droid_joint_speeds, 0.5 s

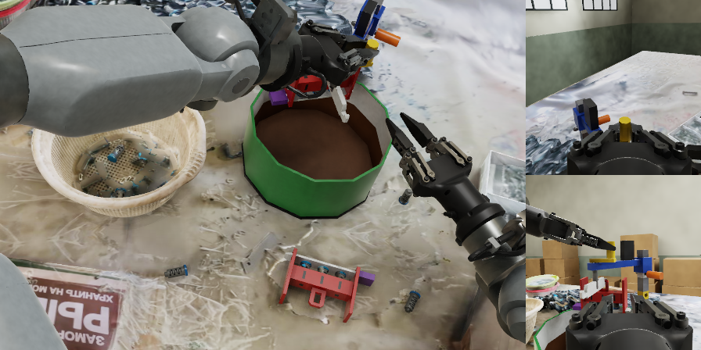R joints -11 18 -62 119 57 27 33, 544 -144 190, 91 42 1, 42 -91 0, 27. L joints 130 60 -82 -91 -102 -5 7, 612 -94 263, 46 -82 -34, -87 -49 0, 16. Camera 9 197 851, 55 -17 -82, -9 -99 14

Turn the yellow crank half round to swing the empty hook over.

[0.00, 0.00, 0.00, 0.00, 0.00, 0.00, 0.00, 0.69, 0.00, 0.00, 0.00, 0.01, 0.00, 0.00, 0.01, 1.00]
